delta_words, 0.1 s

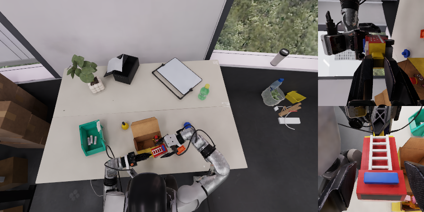R 4 799 142, -82 43 -38, -41 3 91, 61. L -48 795 119, 96 4 29, -3 100 -4, 14. Camera 1002, 0 90 43, 100 0 0

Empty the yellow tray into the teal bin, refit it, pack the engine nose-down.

R right 28 up 10 away 18 cw 6 open 1 L close 14
